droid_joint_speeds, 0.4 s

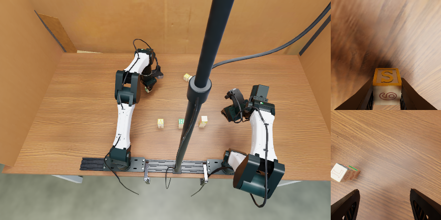R joints -17 58 46 -53 -25 -40, 241 -248 159, 49 28 -83, 48 -87 -1, 60. L joints -10 142 123 -76 0 41, 454 166 33, -7 1 -100, -78 -62 5, 29. Camera -196 30 930, 49 3 -87, 3 -100 -1

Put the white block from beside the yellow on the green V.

[0.00, 0.00, 0.00, 0.00, 0.00, 0.00, 0.39, -0.14, -0.80, -0.65, -0.04, 0.03, -0.69, 1.00]
